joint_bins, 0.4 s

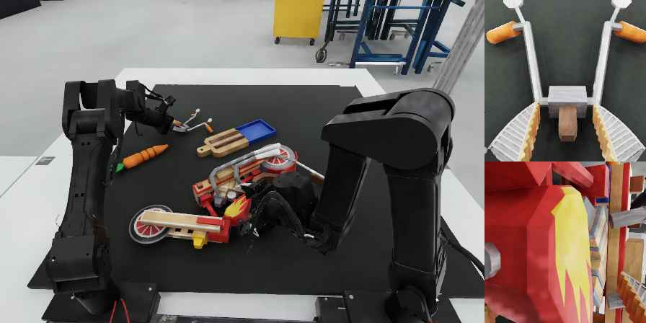R joints 53 112 20 69 1 -86, 242 20 49, 58 71 -40, 31 26 91, 74. L joints 9 152 122 -26 43 46, 613 274 32, 51 -61 -61, -77 -64 0, 37. Camera -195 -3 566, 75 4 -66, 4 -100 -1

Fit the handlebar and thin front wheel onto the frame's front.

127 109 132 113 126 128 195 128 129 129 127 128 128 0
